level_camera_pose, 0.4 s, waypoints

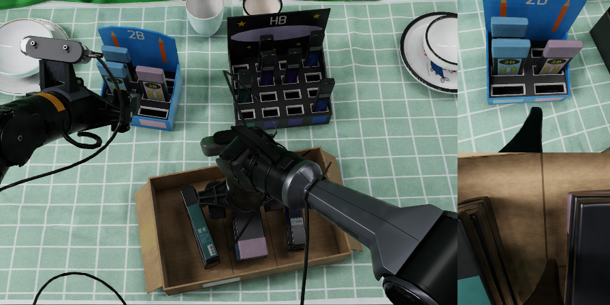R 17 800 248, -1 100 1, 99 1 15, 65. L -179 627 355, 29 74 60, 95 -17 -26, 78. Camera 851, -1 92 39, 100 1 0
R504700312499600501599501515065 L455657339529574560595483474078

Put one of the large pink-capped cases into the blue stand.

R505702313500600501599500515065 L455657339529574560595483475079
